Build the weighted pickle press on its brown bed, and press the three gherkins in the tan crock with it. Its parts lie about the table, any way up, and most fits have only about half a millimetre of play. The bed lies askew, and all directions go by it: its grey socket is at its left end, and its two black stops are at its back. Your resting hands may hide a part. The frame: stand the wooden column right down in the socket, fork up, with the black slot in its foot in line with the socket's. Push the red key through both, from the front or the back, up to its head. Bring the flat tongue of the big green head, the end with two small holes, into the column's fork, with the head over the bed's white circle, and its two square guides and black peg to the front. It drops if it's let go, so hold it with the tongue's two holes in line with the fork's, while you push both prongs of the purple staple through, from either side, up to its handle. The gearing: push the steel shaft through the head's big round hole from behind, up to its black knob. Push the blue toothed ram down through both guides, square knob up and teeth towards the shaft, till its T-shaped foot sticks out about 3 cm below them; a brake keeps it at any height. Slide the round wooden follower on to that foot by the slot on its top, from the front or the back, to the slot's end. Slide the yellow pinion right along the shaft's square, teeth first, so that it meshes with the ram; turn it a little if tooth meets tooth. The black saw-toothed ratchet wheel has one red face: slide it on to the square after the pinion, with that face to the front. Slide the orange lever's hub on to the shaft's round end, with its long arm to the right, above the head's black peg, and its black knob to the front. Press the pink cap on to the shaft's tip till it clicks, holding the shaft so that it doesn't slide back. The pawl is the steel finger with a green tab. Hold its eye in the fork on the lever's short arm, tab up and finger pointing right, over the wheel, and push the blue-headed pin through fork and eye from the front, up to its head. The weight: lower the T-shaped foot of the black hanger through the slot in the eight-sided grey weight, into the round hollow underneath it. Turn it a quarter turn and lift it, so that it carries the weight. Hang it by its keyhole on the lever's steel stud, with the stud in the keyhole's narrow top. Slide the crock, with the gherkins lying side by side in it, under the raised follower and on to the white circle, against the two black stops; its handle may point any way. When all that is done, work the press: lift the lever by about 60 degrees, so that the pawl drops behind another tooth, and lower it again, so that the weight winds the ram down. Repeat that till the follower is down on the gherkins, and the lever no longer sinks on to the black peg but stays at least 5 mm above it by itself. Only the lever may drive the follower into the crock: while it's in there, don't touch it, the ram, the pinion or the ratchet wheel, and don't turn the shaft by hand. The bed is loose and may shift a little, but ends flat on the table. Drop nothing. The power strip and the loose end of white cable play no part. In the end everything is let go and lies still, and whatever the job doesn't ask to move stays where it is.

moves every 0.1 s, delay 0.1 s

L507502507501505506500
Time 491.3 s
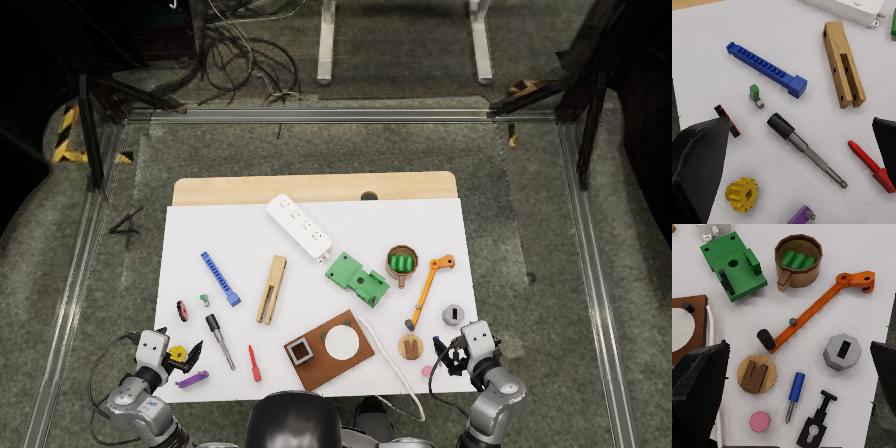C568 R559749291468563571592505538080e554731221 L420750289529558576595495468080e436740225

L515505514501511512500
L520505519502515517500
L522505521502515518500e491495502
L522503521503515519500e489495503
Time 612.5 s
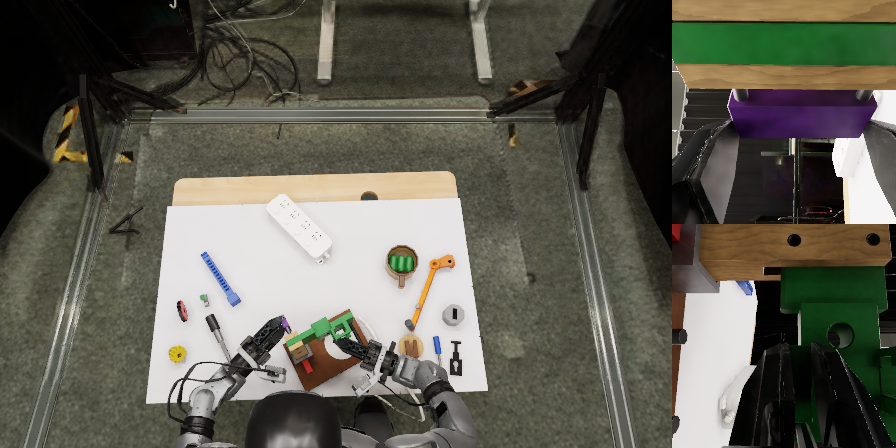C568 R498765289408501539499400501012e552731243 L471759298567500574502600498068e433739224

L506500493
L506500493
L507501492
L507500494499502500490
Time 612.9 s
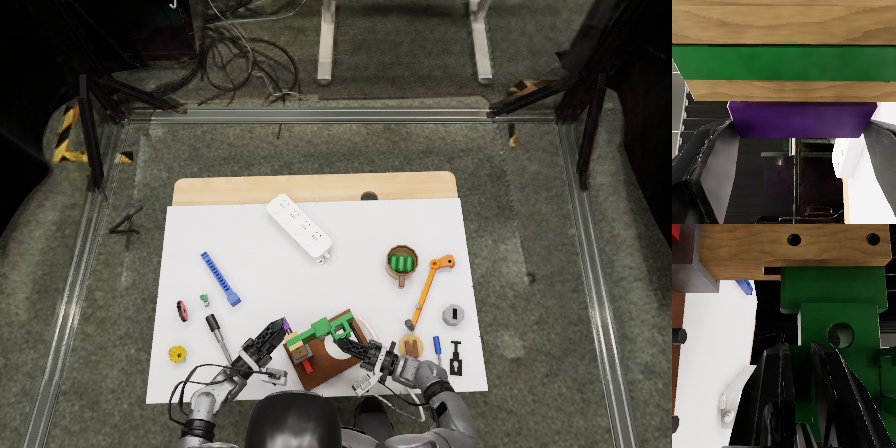C568 R498765289408501539499400501012e552731243 L472759297567500574502600498068e433738223

L507501493
L507501492
L506500494
L507500494
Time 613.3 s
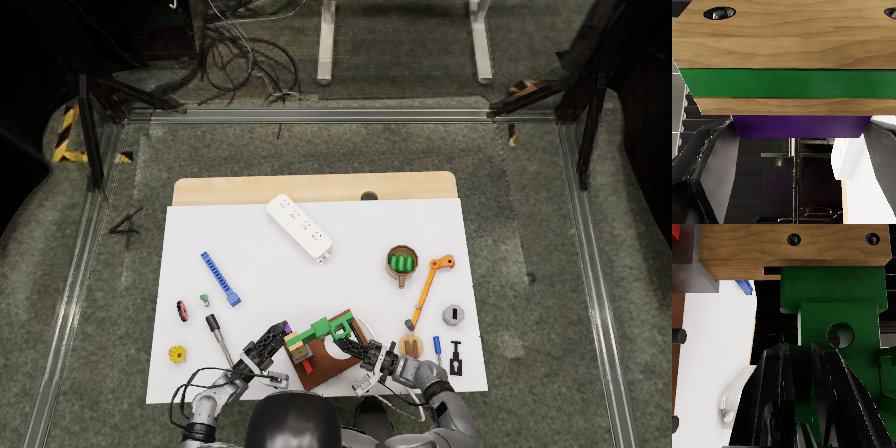C568 R498765289408501539499400501012e552731243 L473759295567500574502600498068e434738221

L507500492
L507500493
L505500495
L505501496499503499490
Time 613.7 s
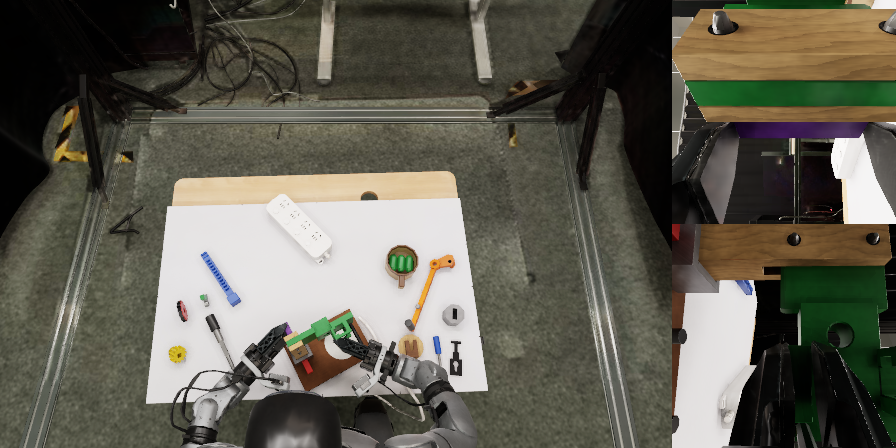C568 R498765289408501539499400501012e552731243 L473759294566500575501600498068e434738220

L505501496499503499490
L505501496499503499490
L505502495499503499490
L505502495499503499490
L505502495499503499490
L505502495498503500490
L505502495498503500490
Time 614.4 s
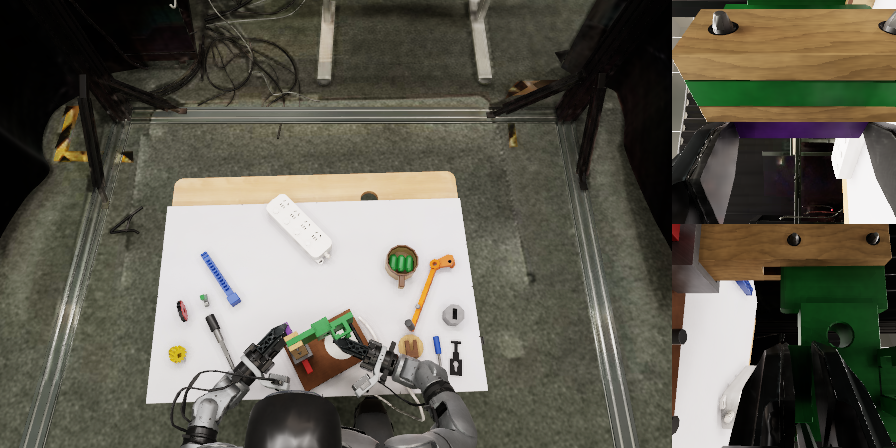C568 R498765288408501539499400501012e552731243 L473759294567500575501600499068e434738220

R500500500500500500520 L505502495499503499514
R500500500500500500520 L505500496499502499507
R500502499499500500516 L505501496499502499505
R500506497498499498500 L504500498
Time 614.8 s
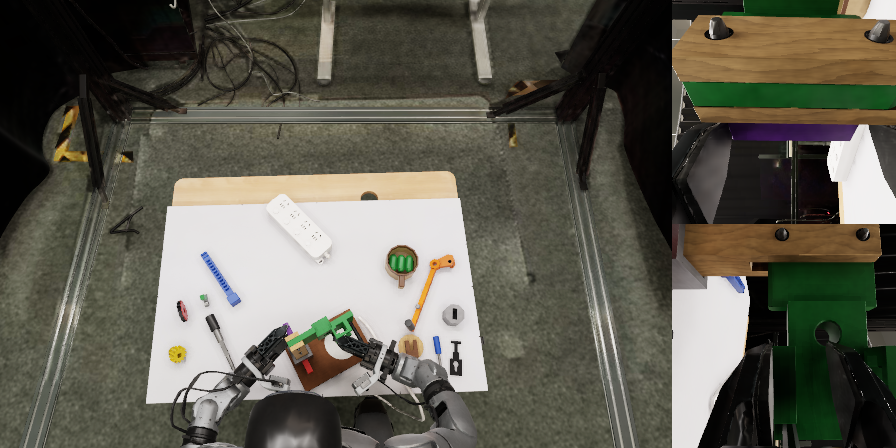C568 R498763290408498540502400498031e552731243 L474760293568502574501600497076e434738220

R500507497498499498500 L504500498
R501507497498499497500 L504500498
R501507496498499497500 L504500498
R501507496498499497500 L504500498
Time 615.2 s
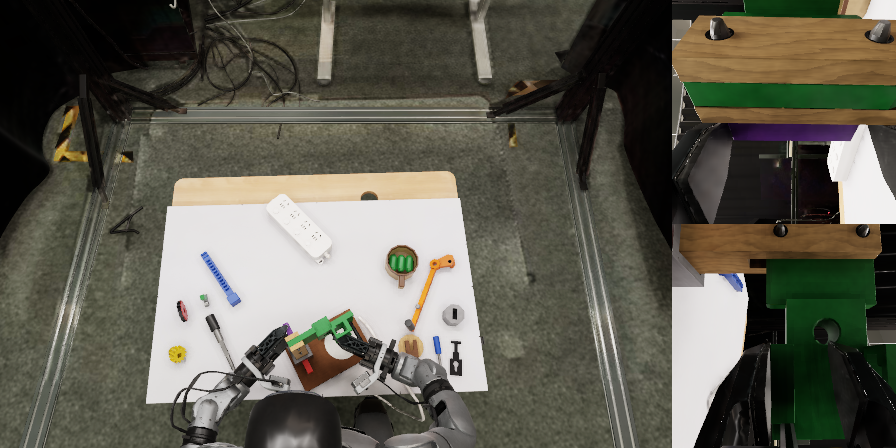C568 R498763290408497540502400498031e552731244 L474760293568501574501600497075e434738220

R501507496498499497500 L504500498
R501507496498499497500 L503500498
R501507496498499497500 L503500498
R501507496498499497500 L503500498
R500506496498499497500 L503500498
R500505496 L503500498
R500503497 L502500498
R500503497 L503500498
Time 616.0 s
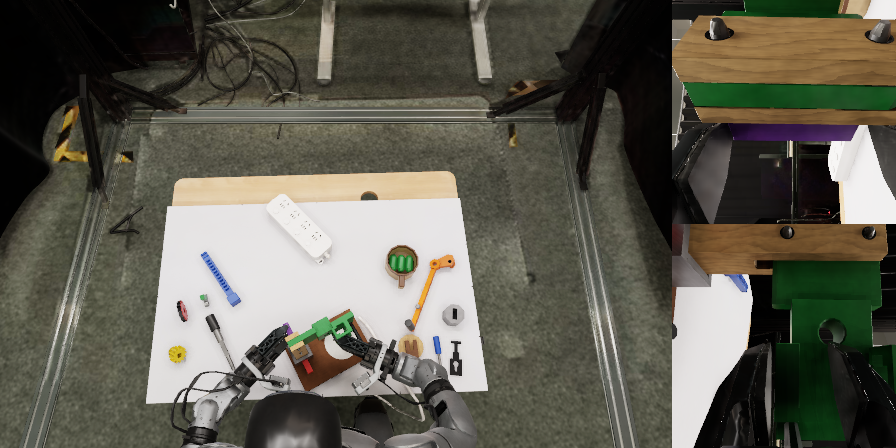C568 R498764290408500540500400499031e552731243 L474760293567501574501600497075e434738220

R500503497 L503500498
R500503497 L502500498
R500503498 L502500498
R500503498 L502500498
R500502498 L502499498
R500502498 L502500498
R500502498 L502499499
R500502499 L503499499
L502500498
L502500498
L502499499
R511501494 L493501495498501503500
R522502490 L484503491496502507500
R533500486497503499500 L480504495494502511500
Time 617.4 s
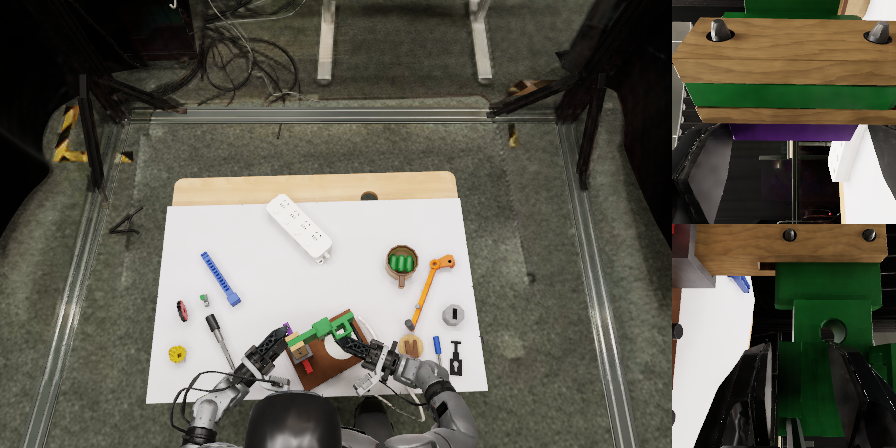C568 R501765288408501540499400500031e554730242 L473760291570503572499600497075e432737220

R536499484494506498500 L478507503493500513500
R534496487494508499500 L479508507493498513500
R528491494493512499500 L474512510491497517500
R526491497490515498500 L473505512493498516500
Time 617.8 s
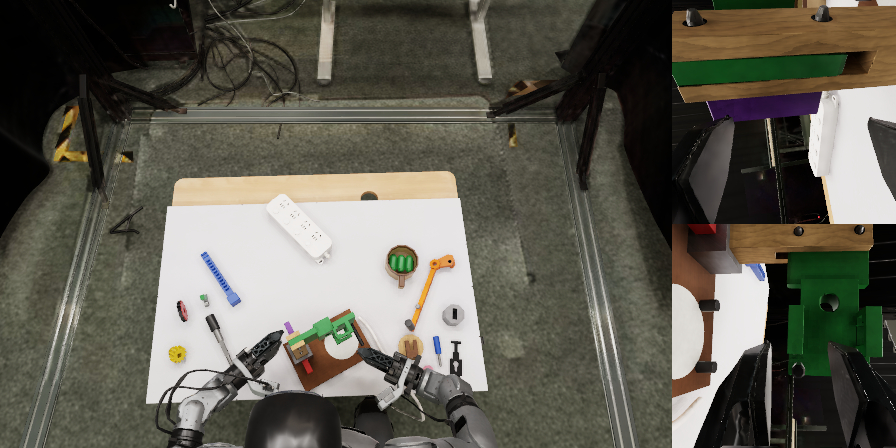C568 R513766282412508546495400508031e560726235 L467766289569526568481597483074e428734219

R524489499487516498500 L474498516495499516494
R521487503486516499500 L474499516494499517494
R518487504485516500500 L474499516494499517489
R516488503485516500500 L475499516494499517492
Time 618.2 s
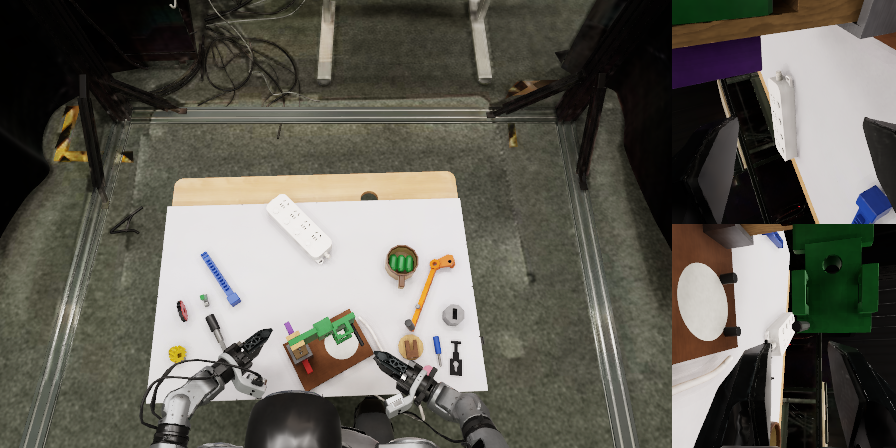C568 R521764280422522559494404528031e565720226 L459770292561549562459587472066e423731222

R515488504485516501500 L475499516494499517489
R515489505484515501500 L475499516494499517492
R514489505483514502500 L474500516494499517491
R513489505483514503500 L474502515493499517494
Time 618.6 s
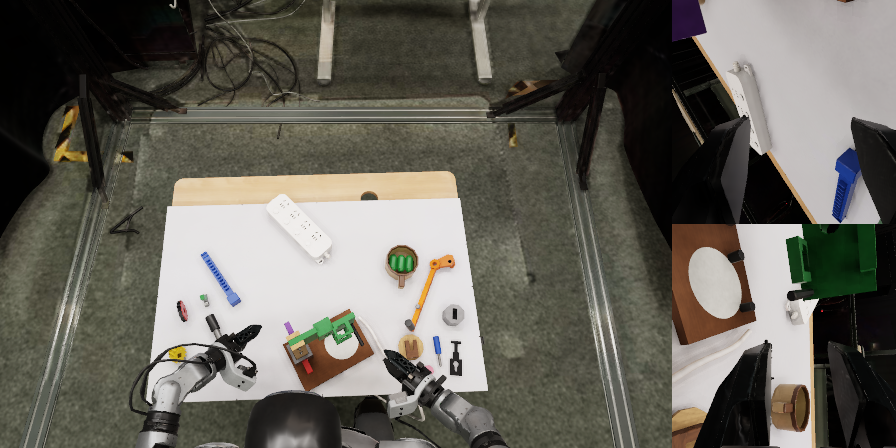C568 R526762280433536565499412547031e568713220 L451772294550568554440572465053e420728227

R512489504482513505500 L474502514493498517495
R511489504482513506500 L475502514493498517500
R511489504482511507500 L475502514493499517500
R510489504482511508500 L474502515493499517500
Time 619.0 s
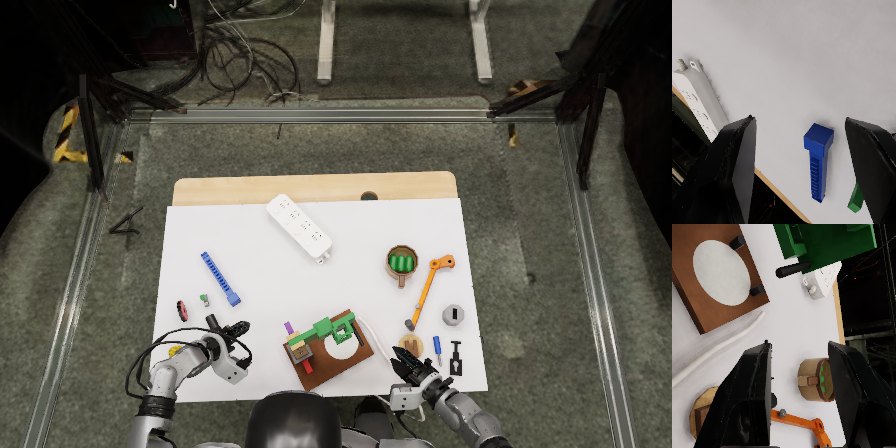C568 R530759281441547565511425565031e570707219 L443776296533583544426552458049e418726234

R511490503481510510500 L474502514493499517500
R510490503481510511500 L474503513493498517500
R510489504482508513500 L473503513492499518500
R510489504483507514500 L471503514493499519500
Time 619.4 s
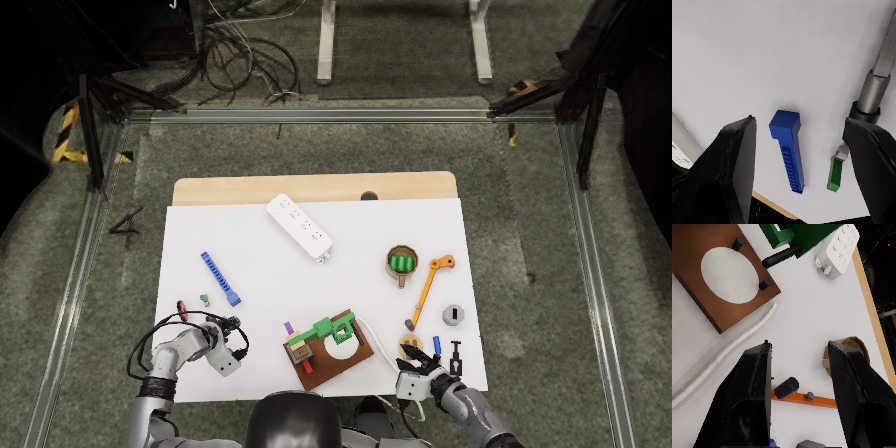C568 R533756281441556559526444579031e571702221 L435779298515593533416530454049e419724242

R511489503484506515500 L471504514493499519500
R513488504485506516500 L473505513493499518500
R514487504487505518500 L476513514494498515500
R514487505489504518500 L479518514496498512500
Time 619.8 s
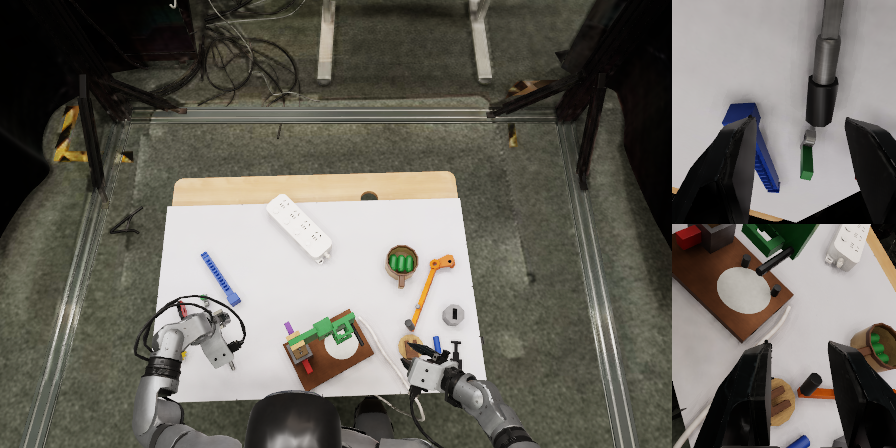C568 R536753281434556551538467586031e572699223 L427782301495598521411506454049e421723250

R511490504493503513500 L484514512498498507500
R512491501494502514500 L489504510501498504500
R514490501494501516500 L494496509503498501500
R517489502495501519500 L499493511505498499500
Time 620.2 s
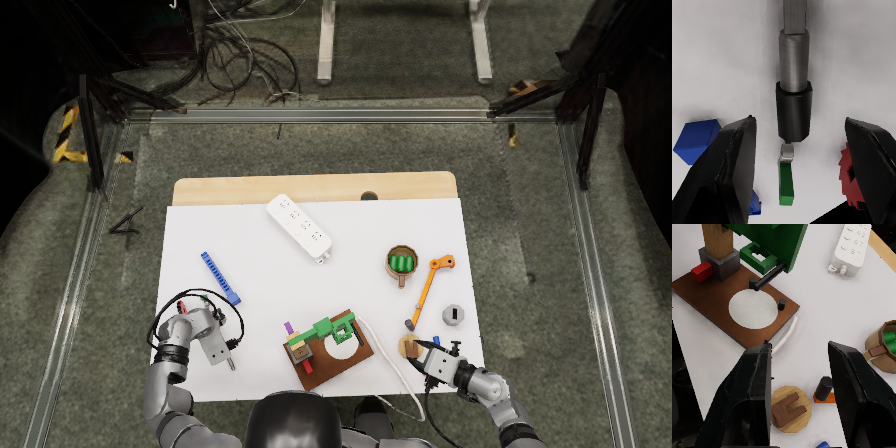C568 R538750282425548546544483588031e572702224 L423788301488598516411497454049e424724255

R518490501496500517500 L499492512505498499500
R516491500497500514500 L500491513505498499500
R512494500499500508500 L500491513505499499500
R510495500500500506500 L499491513505499499500
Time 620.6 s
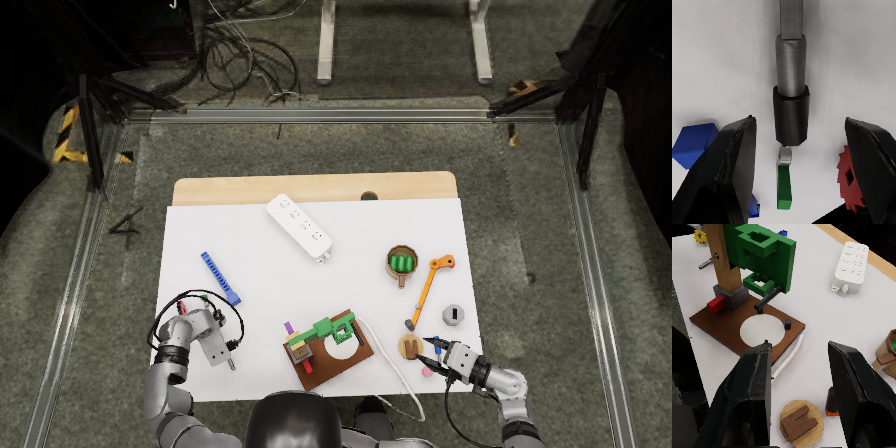C568 R542748282417535543545495589031e571707225 L423788300488598516411497454049e424724254

R510495500501500506500 L500491513505499499500
R512495500501500506500 L500491513505498499500
R512494500501500507500 L499491513505498499500
R512494501502500507500 L500491513505498499500
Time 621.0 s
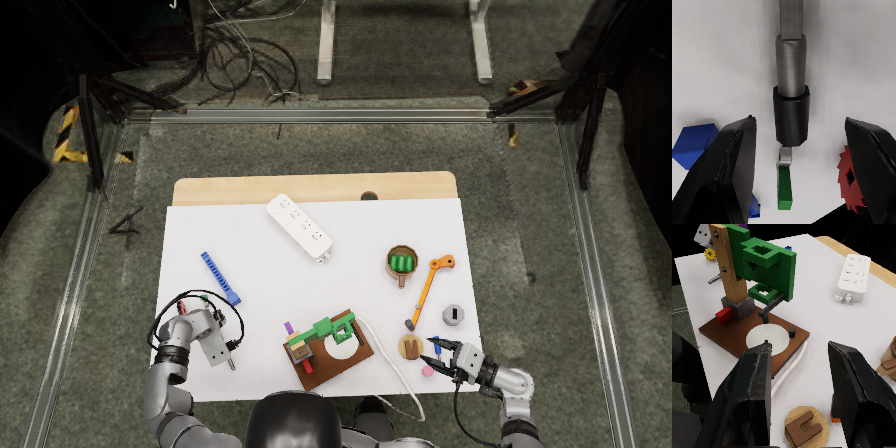C568 R544746282414528541543499590031e570710226 L423788300488598516411497454049e424724254

R510495501502501505500 L500491513505498499500
R509497501 L500491513505498499500
R507497501 L501491513505499498500
R505497502 L501491513505499498500
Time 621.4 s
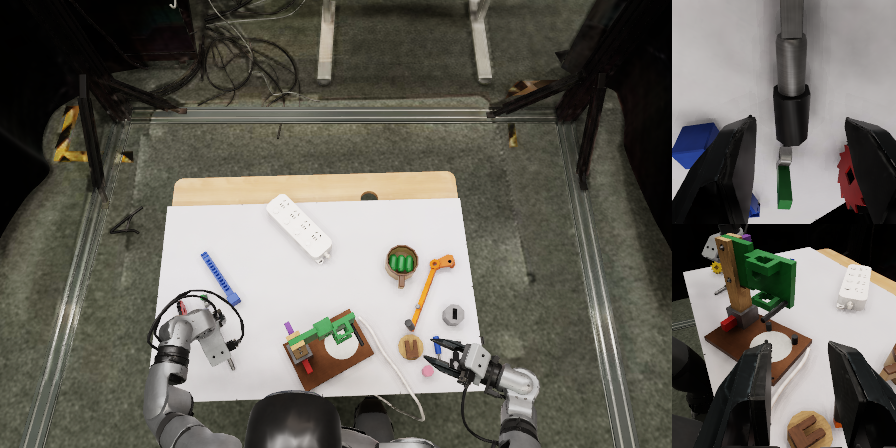C568 R545746281412524541543501590031e569712227 L423788301488598517411497454049e424724254

R505496503 L500492511504499499500
R504496503 L499492510503498499500
R504497503 L499493509503498499500
R504497503 L499494508503499499500
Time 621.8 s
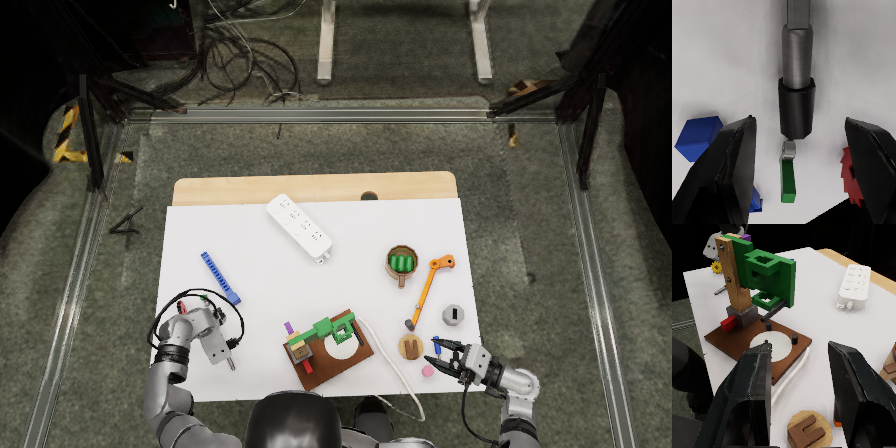C568 R545746281412524541543501590031e569712227 L424787302488598517412497453049e424724255

R504497502 L499494508503499499500
R504497502 L499494508503499499500
R504497502 L499494508503499499500
R504497502 L499494508503499499500
R504497502 L499494508503498500500
R504497502 L498494508503498500500
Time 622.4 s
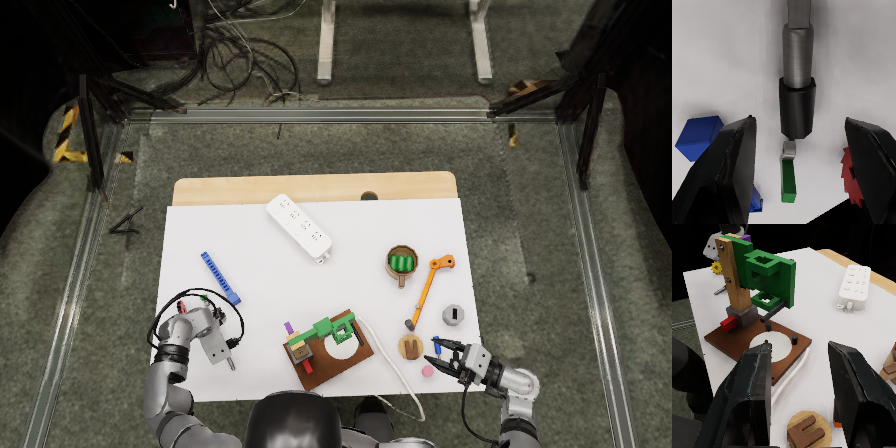C568 R545746281412524541543501590031e569712227 L424787302489598517411498454049e424724255

R504497502 L499494508503498499500
R504498501 L500494508503499499500
R504498501 L499494508503499499500
R504498501 L499494508503499499500
R504498501 L499494508503499499500
R504498501 L499494508503499499500
R504498501 L499493508503499499500
R503499501 L498494508503499500500
R503499501 L498493508503498500500
R503499501 L498493508503498500500
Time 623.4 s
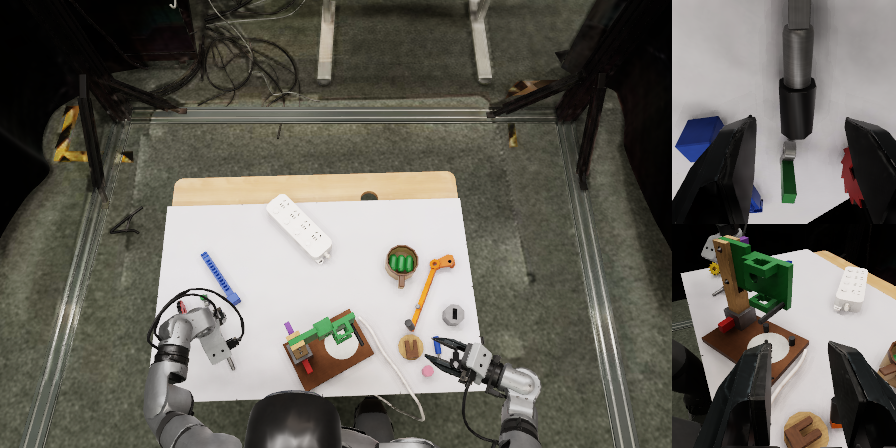C568 R546745282412523542543500590031e569712227 L424788302489598517411498454049e424724255

R503499500 L499493509504499499500
R503499500 L499494509504499499500
R503499501 L499494509503499499500
R502499501 L498494508503498499500
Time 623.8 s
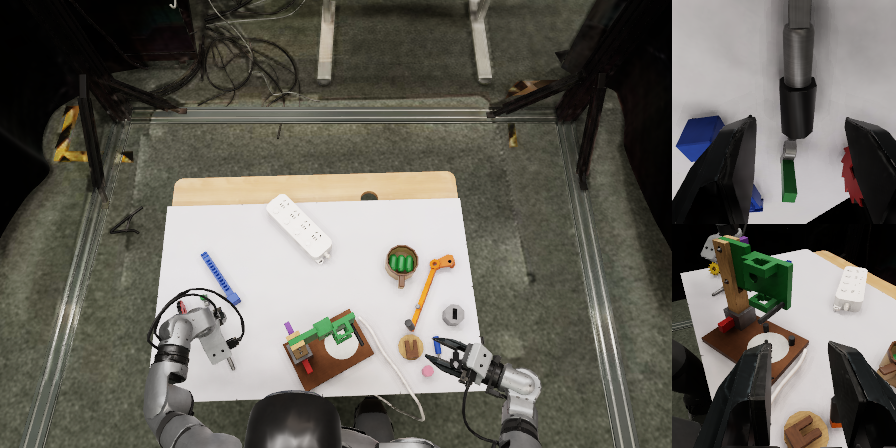C568 R546745282412523542543500590031e569712227 L424787302488598518411498454049e424724255

R502499501 L498494507503498500500
R502499501 L499494508503499499500
R502499501 L498495510503499499500
R502499501 L497496511503499499500
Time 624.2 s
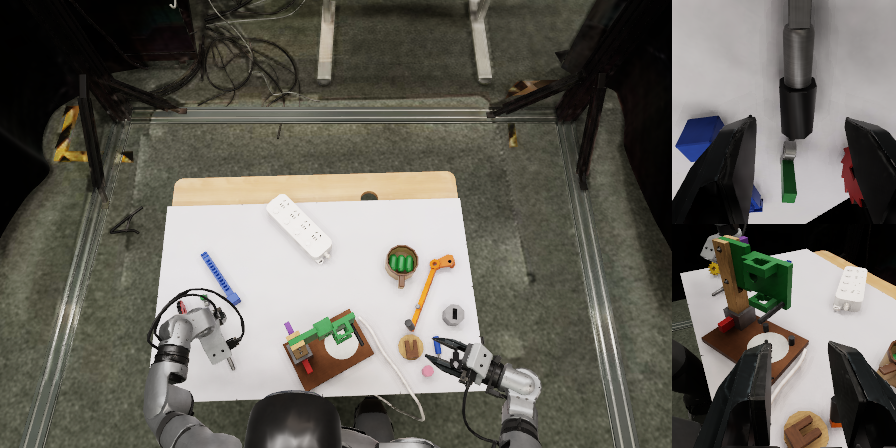C568 R546745282412523542543500590031e569712227 L424787302489598518412498453049e424723255

R502499501 L497497511503499500500
R502499501 L498498510
R502499501 L498498511
R502499501 L497498511
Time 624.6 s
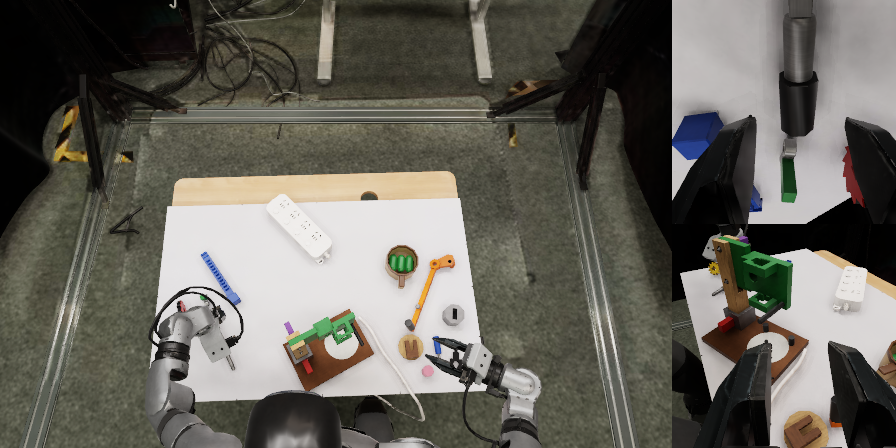C568 R546745282412524542543500590031e569712227 L423788303488598518411498454049e425723256

R502499501 L498499511
R502500500 L498501510
R502499501 L498502509
L497502509
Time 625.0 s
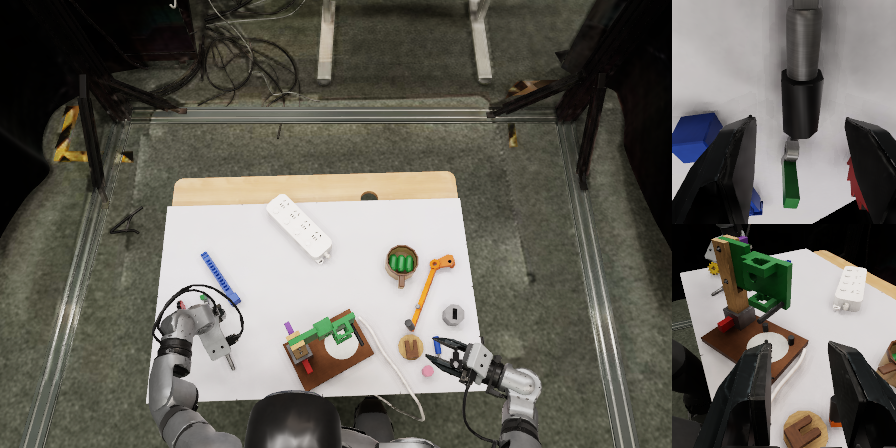C568 R546745282413524542544500590031e569712227 L423790304489598518411498454049e427723258

L497502509
L497502510
L497503509
L497503509
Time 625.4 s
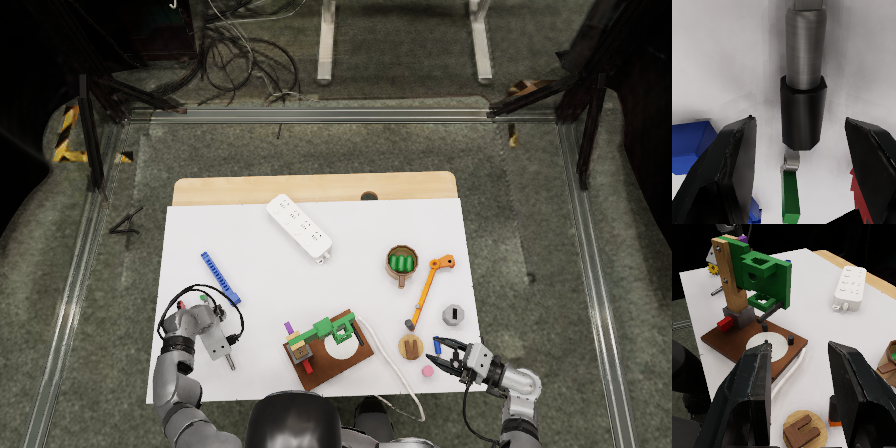C568 R546745282413524542544500590031e569712227 L423793305489598518412498453049e428723260

L497500508
L497497508
L498495508
L498495508
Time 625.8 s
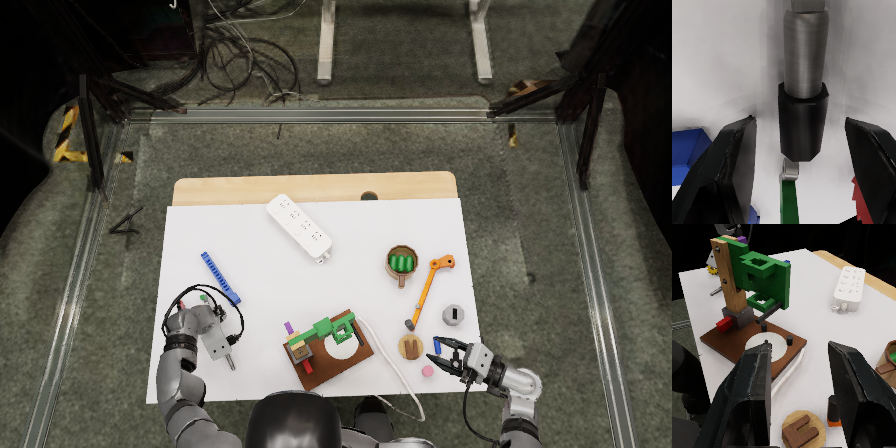C568 R546745282413524543544500590031e569712227 L422794305488598518412498453049e429723261

L499494508
L499494508
L499494509
L499495508
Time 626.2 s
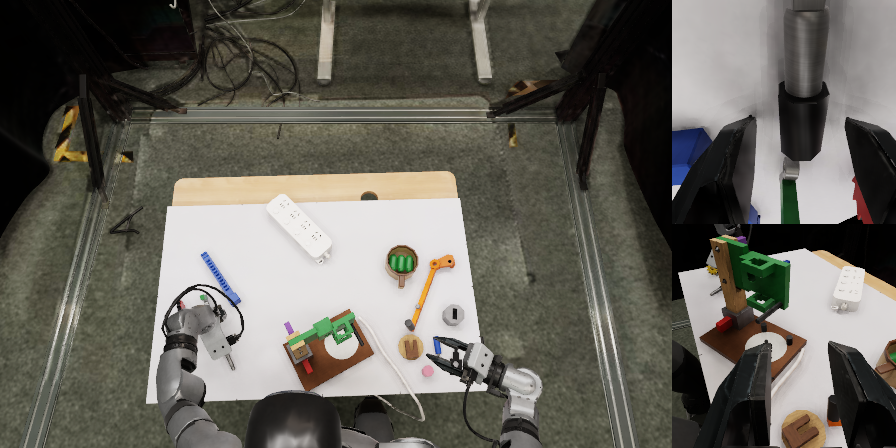C568 R546745282413524543544500590031e569712227 L422794305489598518411498454049e429723261

L498495508
L499495508
L499495508
L500494508
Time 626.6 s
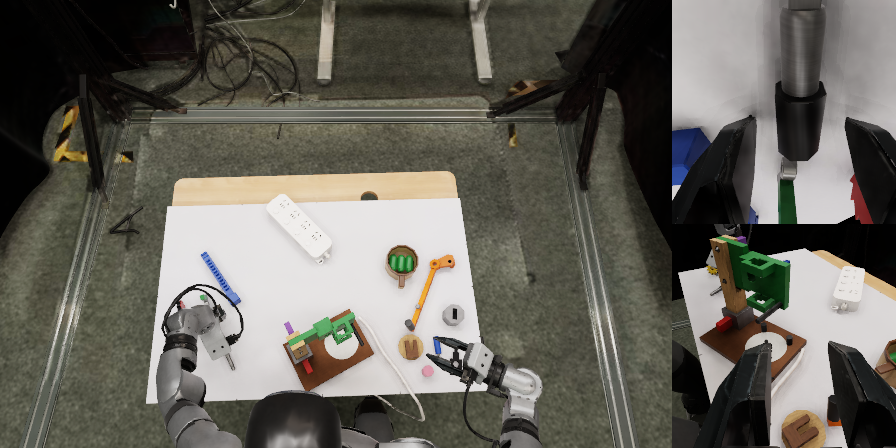C568 R546745282413524543544500590031e569712227 L422794305488598518412498453049e429723261

L500494508
L500494508
L499495508
L499495508
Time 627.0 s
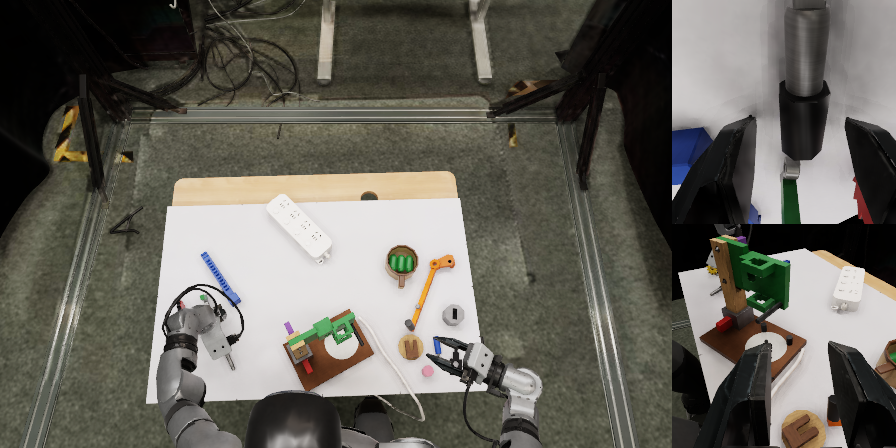C568 R546745282413524543544500590031e569712227 L422794305489598518411498454049e429723261

L498495507
L499494508
L499494508
L499494508
L499494508
L499494508
L499495507
L499495507
L499495507
L499496506
L499496506
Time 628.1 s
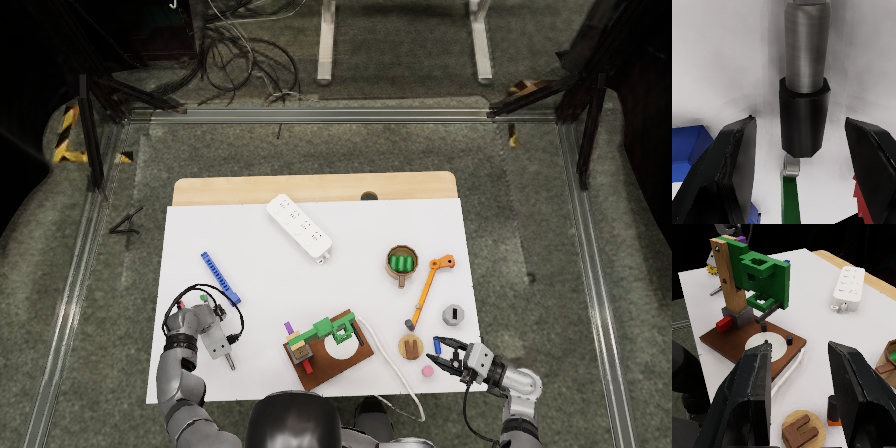C568 R546745282413524543544500590031e569712227 L422794305488598518411498454049e429723261

L499496506502499500460
L499496506501499500460
L499496505501499500465
L499496505501499500480
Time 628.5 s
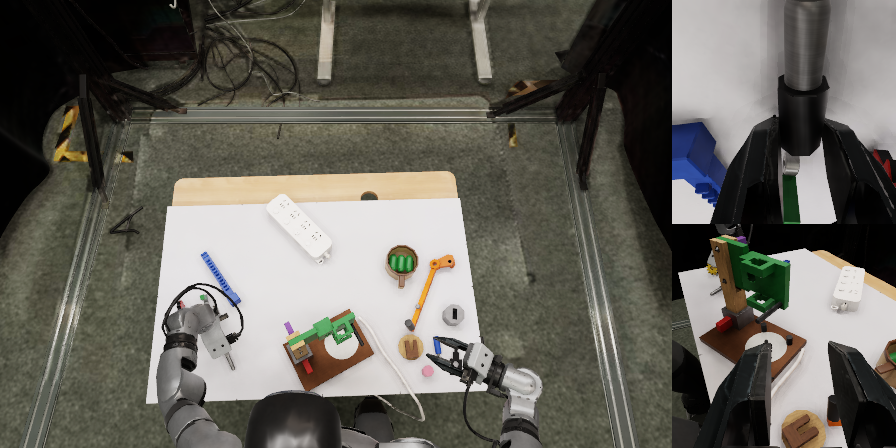C568 R546745282413524543544500590031e569712227 L422793306488598518412498453022e429723261

L499496504502499500479
L499497504502499500479
L500496506
L499496506
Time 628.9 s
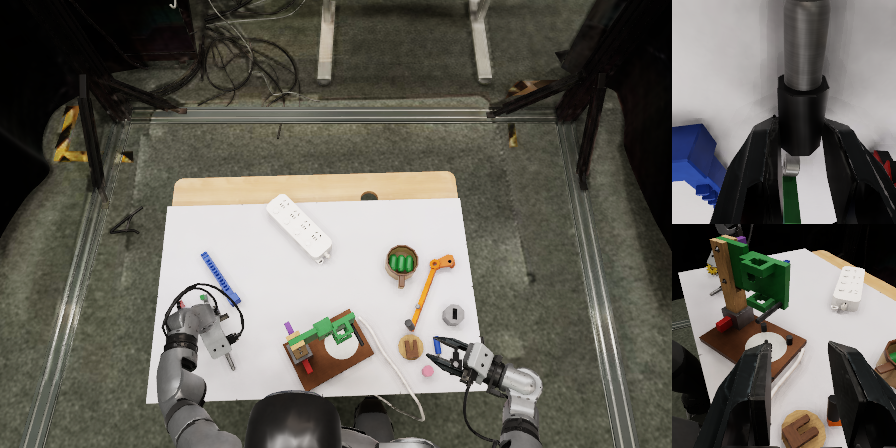C568 R546745282413524543544500590031e569712227 L422794305488598518412498453022e429723261

L499496505
L499496505
L499496506
L500496505
L499496505
L499496506
L499496505
L499496505
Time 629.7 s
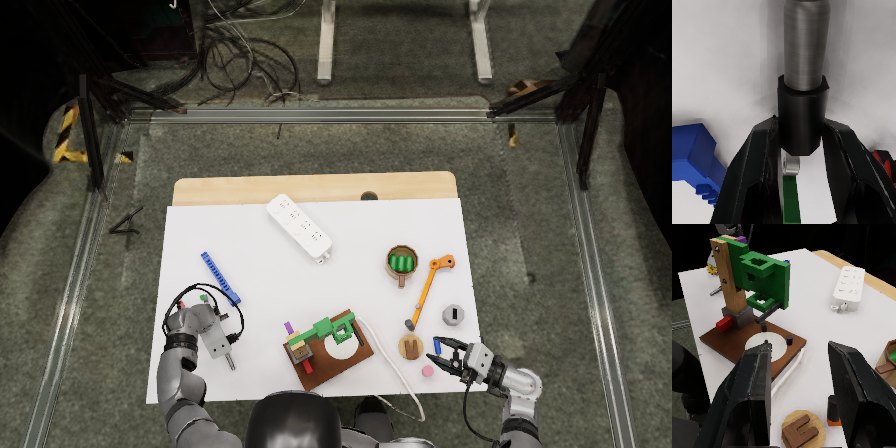C568 R546745282413524543544500590031e569712227 L422794305488598518412498453022e429723261

L499496506
L499496506
L499496505
L500496505
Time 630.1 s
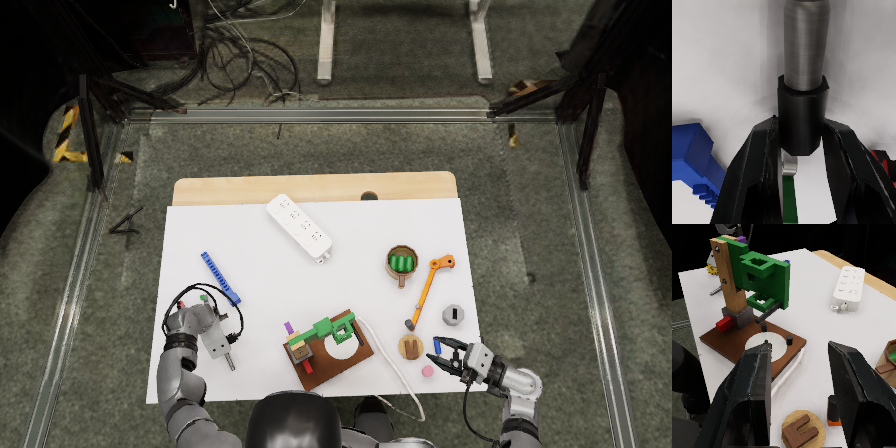C568 R546745282413524543544500590031e569712227 L422794305488598518412498453022e429723261

L500496506
L500496506
L499496505
L499496505
L500496506
L500496506
L499496505
L499496505
L500496506
L500496506
L499496505
L500484506
L500472507
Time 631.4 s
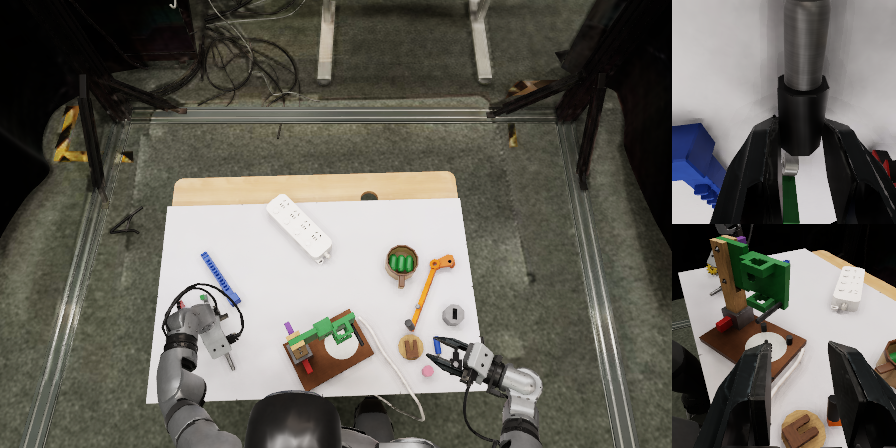C568 R546745282413524543544500590031e569712227 L421793305487597518412497453022e429723261

L515462519504501496490
L531459530507502493490
L538464533507503491490
L537470531507502491490
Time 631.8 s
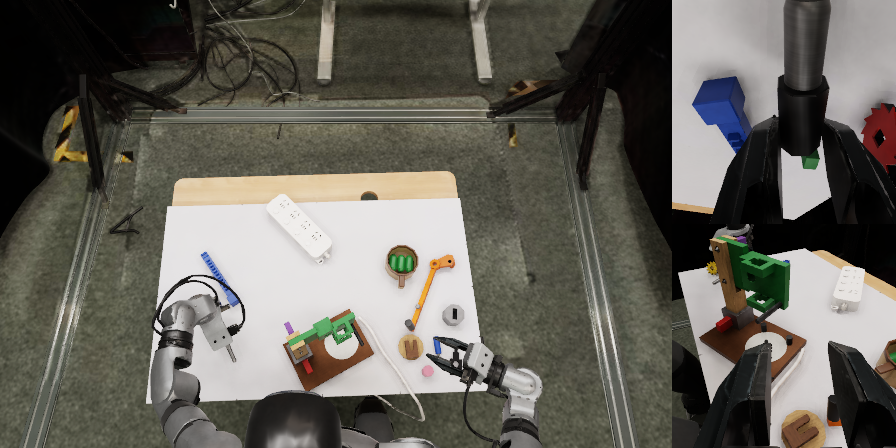C568 R546745282413524543544500590031e569712227 L428782312491597522411502455022e428720262

L532475528506502492490
L535473529506502492490
L541468531506502492490
L546463531506502491490
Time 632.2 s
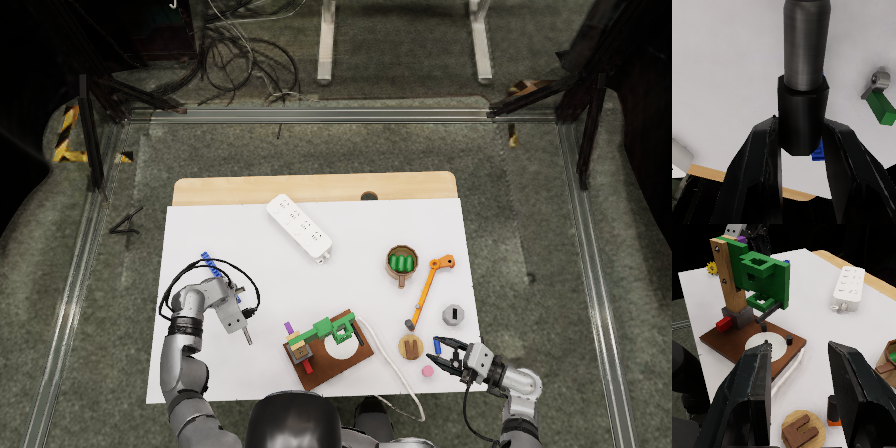C568 R546745282413524543544500590031e569712227 L439774321498596528409510459022e433717268

L546461529505502491490
L546459525504501491490
L547459522502501491490
L547467513499499491490
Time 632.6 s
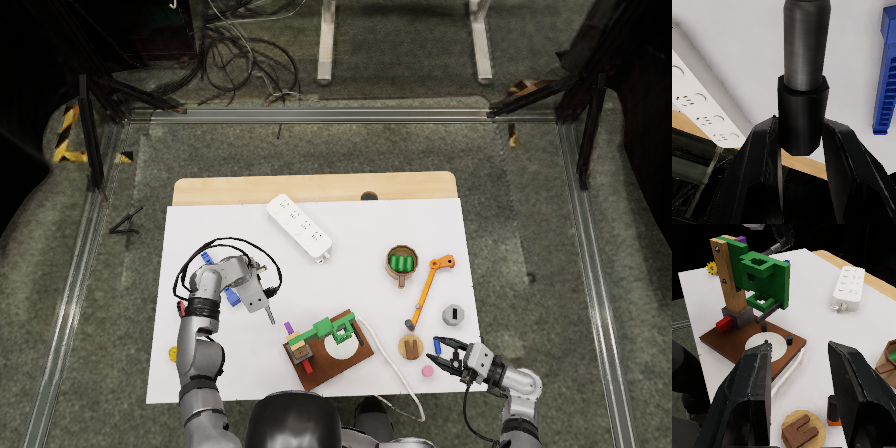C568 R546745282413524543544500590031e569712227 L454762330506595532409518462022e441712274

L542477507497497492490
L536485502496496493490
L526485504498497494490
L521491501499497495490
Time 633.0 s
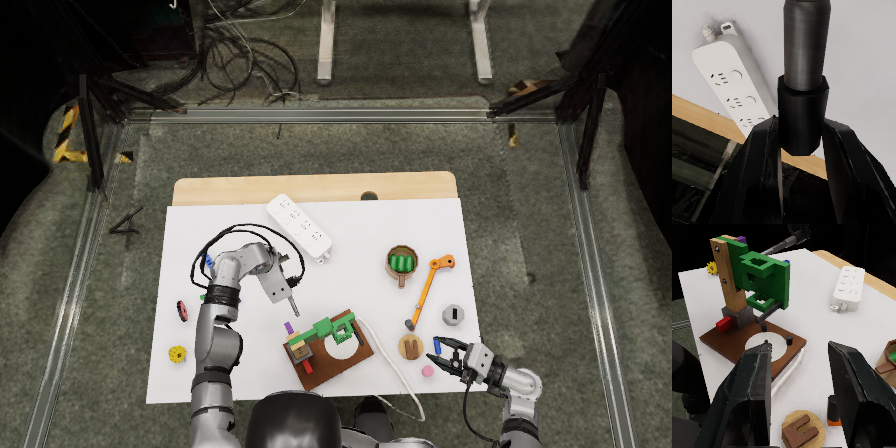C568 R546745282413524543544500590031e569712227 L466758331510596527411521459022e448709278

L517497498499497496490
L519498498500498496490
L518495500501499496490
L515494501501499496490
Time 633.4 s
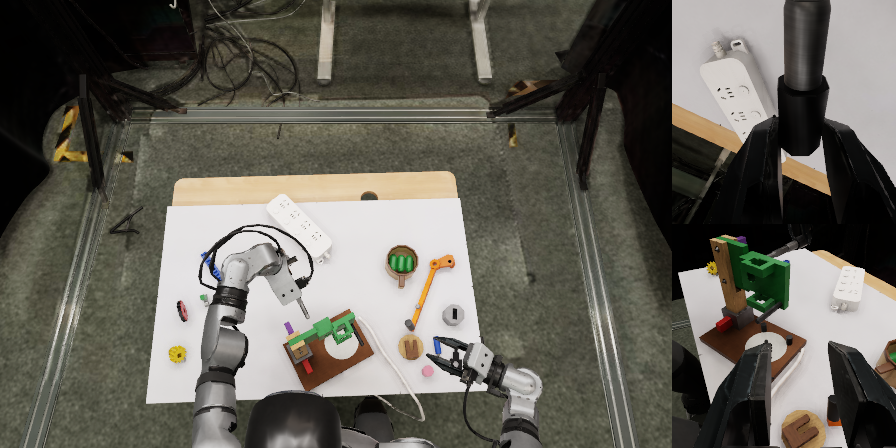C568 R546745282413524543544500590031e569712227 L470760329510597523413520455022e450710277

L514494502501499496490
L513495501501499497490
L513496501501499497490
L513495501501499497490
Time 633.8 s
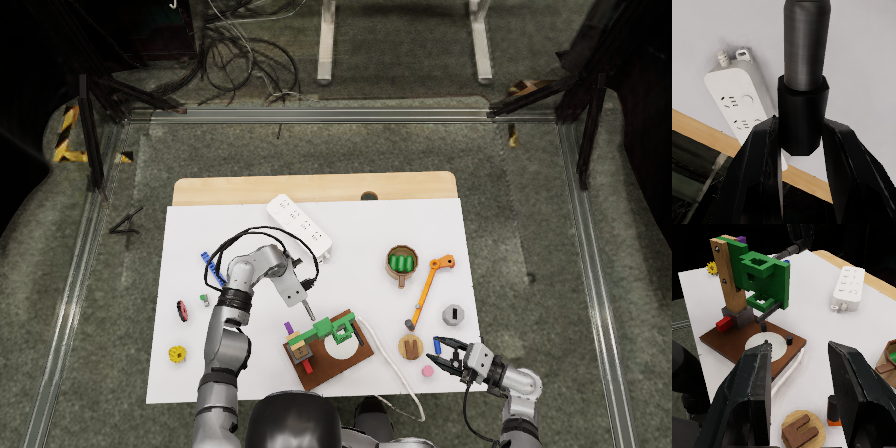C568 R546745282413524543544500590031e569712227 L472762328510597522414519453022e451712277

L512493503502499496490
L510492503502500496490
L508491504502500497490
L507491505502500497490
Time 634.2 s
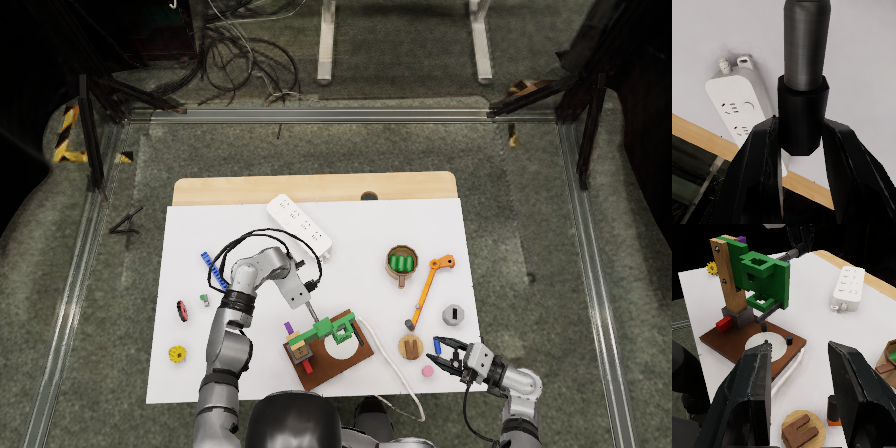C568 R546745282413524543544500590031e569712227 L473762327511597521414520453022e451713277

L507491505502500497490
L507490505503500497490
L507490505503500497490
L508489505503501497490
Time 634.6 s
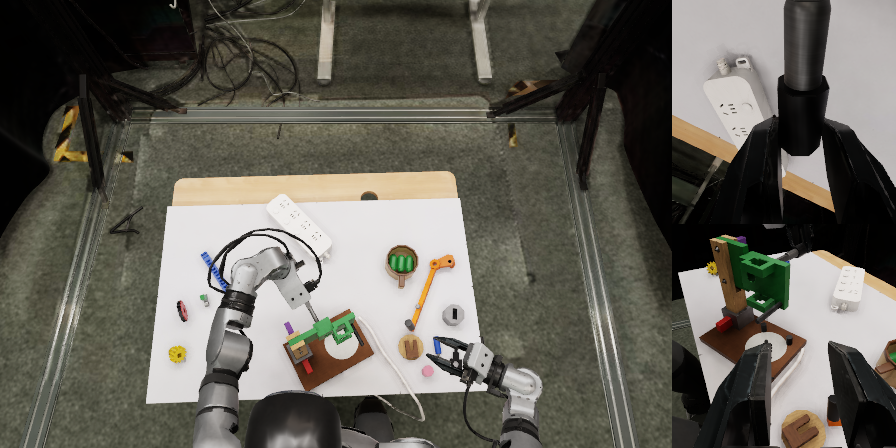C568 R546745282413524543544500590031e569712227 L473762327511597521414520453022e451713276

L506490505502500497490
L506491505502500497490
L506491505502500497490
L507490506503500497490
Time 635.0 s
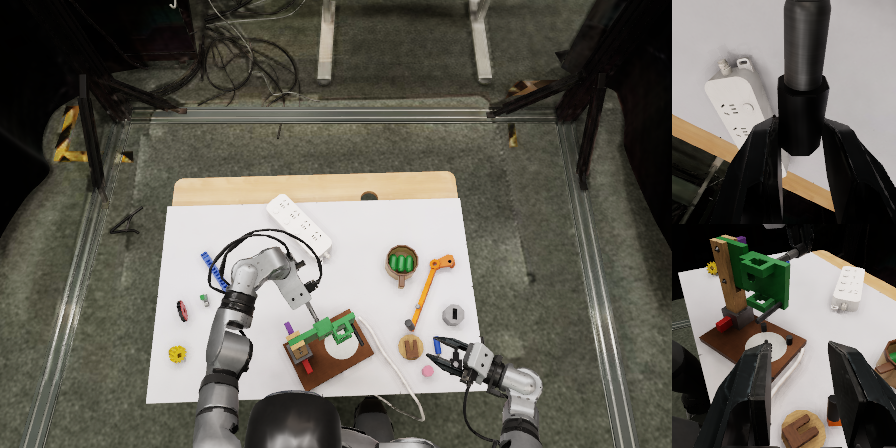C568 R546745282413524543544500590031e569712227 L473763327510597521414520452022e451713276

L507489506503501497490
L507489506503501497490
L507490506503501497490
L506490506503500497490
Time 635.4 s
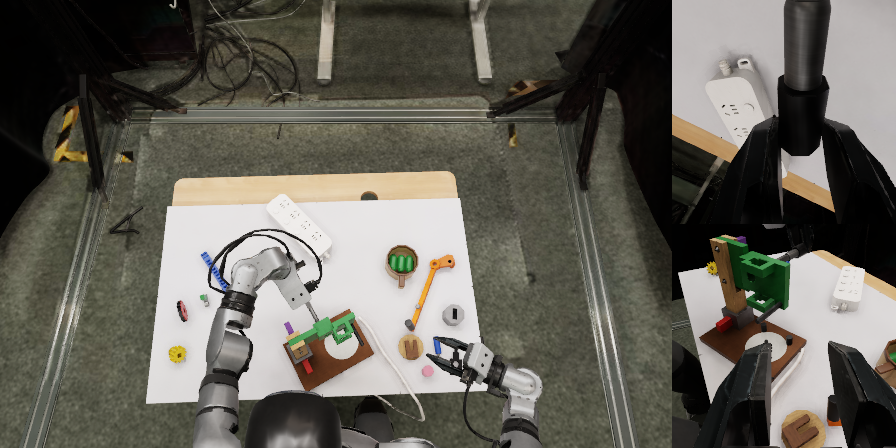C568 R547745282413524543544500590031e569712227 L473762327511597521414520452022e451713276

L506490506503500498490
L506490505503500498490
L505490505502500498490
L506490505502501497490
